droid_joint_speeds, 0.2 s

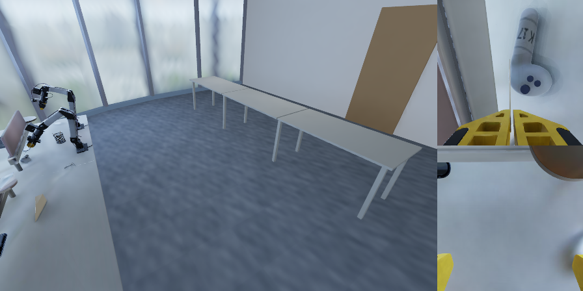R joints -13 76 97 -85 -6 -11, 267 -354 302, 46 1 -89, 0 -100 -1, 94. L joints -8 79 50 -17 -5 86, 378 278 131, 69 0 -73, -73 3 -69, 1. Camera -226 2663 1129, -47 -73 -51, -84 54 0

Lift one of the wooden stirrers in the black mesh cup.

[0.00, 0.00, 0.00, 0.00, 0.00, 0.00, 0.00, 0.00, -0.06, 0.03, -0.15, 0.01, 0.00, 1.00]
